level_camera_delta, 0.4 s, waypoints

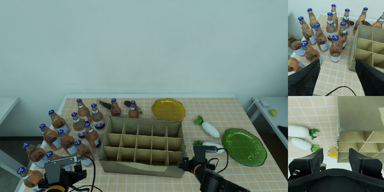R 219 692 284, 4 78 63, -100 1 5, 50. L -272 594 221, -18 59 79, 98 0 22, 65. Camera 905, 1 71 71, 100 -1 0

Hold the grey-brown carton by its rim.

R497544524500500500500 L547529587502528501499
